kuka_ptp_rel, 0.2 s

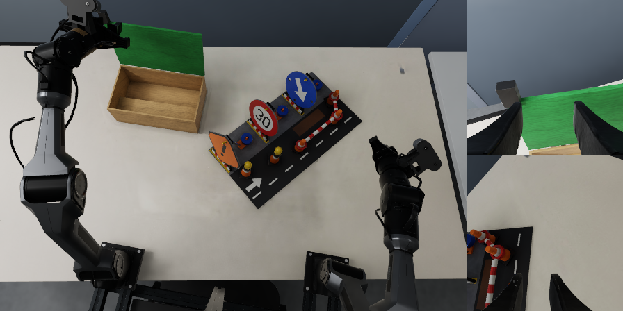R joints -12 65 -44 -13 33 49, 309 -415 205, 69 -26 -68, -65 -63 -42, 21. L joints 12 117 -115 -20 42 30, 585 311 313, 83 -16 -54, -23 -97 -7, 43. Camera 43 -14 970, 30 0 -95, 4 -100 1

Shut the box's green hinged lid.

R: GRIP(20.2)
L: PTP_REL {A1 0.86, A2 0.36, A3 -0.24, A4 -0.33, A5 -0.44, A6 -0.19}
L: GRIP(44.3)
